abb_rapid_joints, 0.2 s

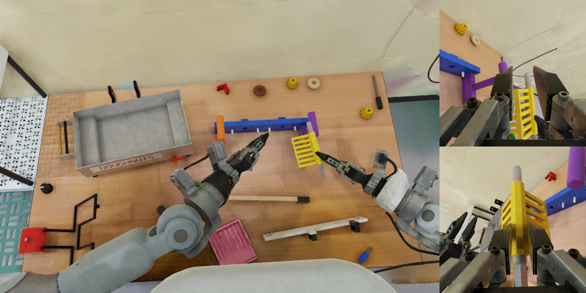R joints 33 -3 -117 108 119 4 -43, 387 -244 181, 65 74 -19, 25 -45 -86, 16. L joints 48 -51 30 -124 -93 -14 -23, 423 -98 226, 72 -67 -15, -20 -41 89, 20. Camera 101 26 965, 38 -2 -92, -6 -100 0
T_ROB_R: MoveAbsJ [32.9,-2.9,-117.0,108.2,118.7,4.4,-43.2], vmax, fine, tool0;
T_ROB_R: g_MoveTo 15.7;
T_ROB_L: MoveAbsJ [47.8,-50.8,29.6,-124.3,-93.0,-14.3,-22.7], vmax, fine, tool0;
T_ROB_L: g_MoveTo 20.3;

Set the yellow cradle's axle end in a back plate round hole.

T_ROB_R: MoveAbsJ [26.6,7.3,-122.1,113.9,138.8,22.3,-48.7], vmax, fine, tool0;
T_ROB_R: g_MoveTo 0.0;
T_ROB_L: MoveAbsJ [47.7,-50.9,29.4,-124.1,-92.9,-14.1,-23.0], vmax, fine, tool0;
T_ROB_L: g_MoveTo 19.8;
